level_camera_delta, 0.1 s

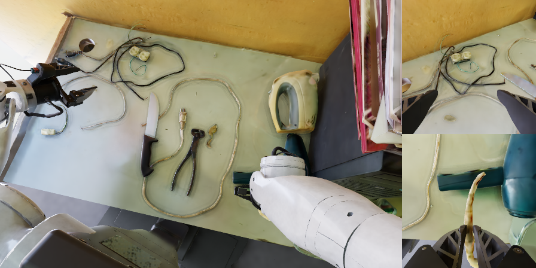R 153 707 12, 5 100 -4, 99 -5 -10, 11. L -359 710 361, 58 61 54, 68 -1 -73, 82. Camera 842, 0 97 26, 100 0 0

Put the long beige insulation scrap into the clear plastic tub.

R504499498501504501489
